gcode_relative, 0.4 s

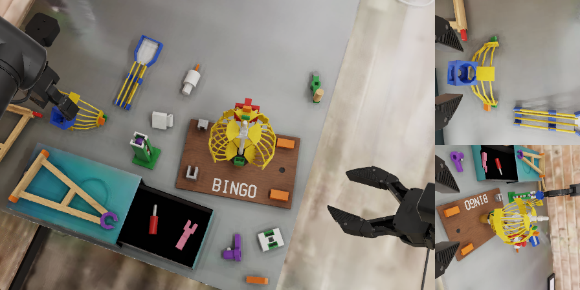R 351 -189 180, 44 69 -57, 84 -54 -1, 72. L 565 387 97, 1 0 -100, -45 -89 0, 62. Camera 154 42 1013, 33 0 -94, -1 -100 0

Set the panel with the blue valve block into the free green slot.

T1 G91 G1 X0.0 Y0.0 Z0.0 A0.0 B0.0 C0.0 S71.7
T2 G91 G1 X0.2 Y0.0 Z-6.6 A0.0 B0.0 C0.0 S62.3
